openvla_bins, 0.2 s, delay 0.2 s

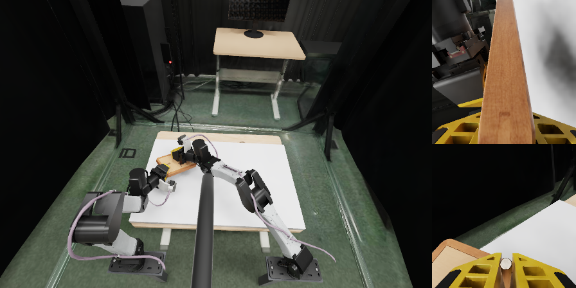R -217 41 968, -91 -17 38, 42 -40 81, 7. L -235 122 917, 46 -43 78, -28 76 59, 22. Camera 914, 3 -64 -76

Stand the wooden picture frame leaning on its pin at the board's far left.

131 122 134 132 133 131 0 130 122 134 131 133 130 0
